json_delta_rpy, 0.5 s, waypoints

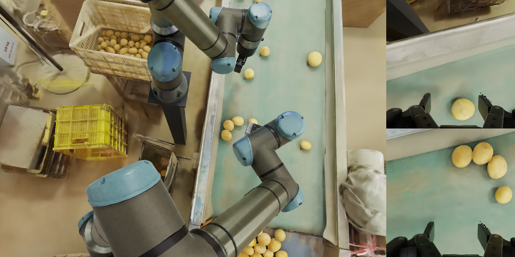R 392 135 591, 0 0 -100, 25 97 0, 65. L 284 490 566, -1 0 -100, 25 97 0, 70. Camera 162 -72 1526, -4 25 -97, 99 15 0

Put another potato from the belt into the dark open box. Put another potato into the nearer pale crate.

{"right": {"position": {"x": 148.6, "y": 38.3, "z": -9.5}, "rotation": {"roll": -0.3, "pitch": -0.1, "yaw": -4.0}}, "left": {"position": {"x": 36.5, "y": -155.5, "z": 4.4}, "rotation": {"roll": 0.0, "pitch": -0.3, "yaw": 17.4}, "grip": 0.79}}
